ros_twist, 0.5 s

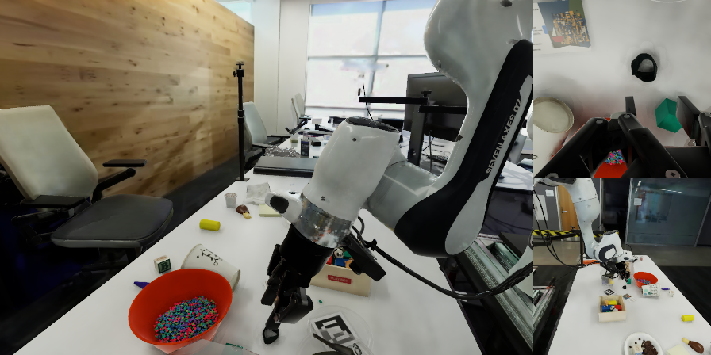R 532 254 70, 36 12 -93, -46 88 -6, 44. Camera 441 585 430, 28 -90 -33, -95 -30 1

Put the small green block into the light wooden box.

twist: {linear: {x: 0.013, y: 0.042, z: 0.033}, angular: {x: -0.19, y: 0.04, z: 0.70}}
gripper: {position: 0.044}
